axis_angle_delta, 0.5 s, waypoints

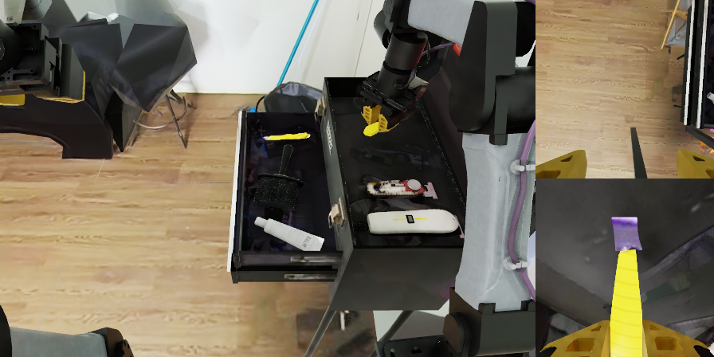R 436 -233 67, -4 4 -100, -81 -59 0, 15. L 276 271 305, 44 -1 -90, -1 -100 0, 52. Camera -79 45 563, 62 -6 -78, -10 -100 0

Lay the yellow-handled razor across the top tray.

right position: -5.1 -0.7 -0.3; rotation: -0.26 -0.07 -0.96 39.3; gripper: 0.9
left position: 0.0 0.0 0.0; rotation: 0.87 -0.16 0.46 0.1; gripper: 5.2
